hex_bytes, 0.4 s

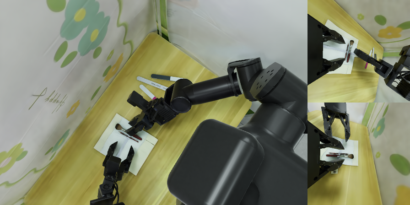R -97 1254 3, -58 76 -30, 33 55 77, 41. L -123 1254 -77, 20 72 66, 96 0 -29, 60. Camera 1316, 1 100 9, 100 -1 0

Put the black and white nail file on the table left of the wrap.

86483E7BB82875852D98D8047FC8018008008006B7
